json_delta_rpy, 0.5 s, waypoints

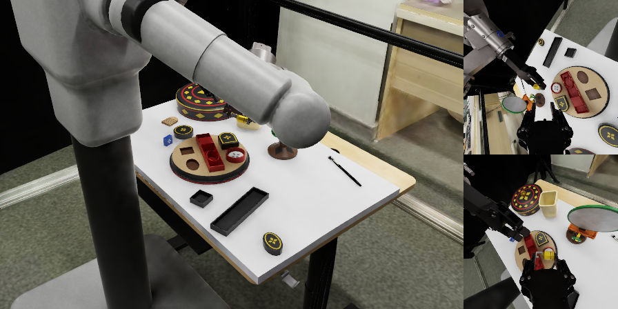R 345 -60 161, 27 59 -76, 67 -68 -29, 47. L 349 17 198, 6 -73 -68, -60 52 -61, 39. Camera -359 -932 783, 51 66 -55, 79 -61 0

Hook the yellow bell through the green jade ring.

{"right": {"position": {"x": -8.7, "y": 25.4, "z": 24.9}, "rotation": {"roll": 2.9, "pitch": 6.9, "yaw": 10.4}, "grip": 0.02}, "left": {"position": {"x": -11.9, "y": 10.5, "z": 7.6}, "rotation": {"roll": -8.3, "pitch": -3.3, "yaw": -6.8}, "grip": 0.53}}
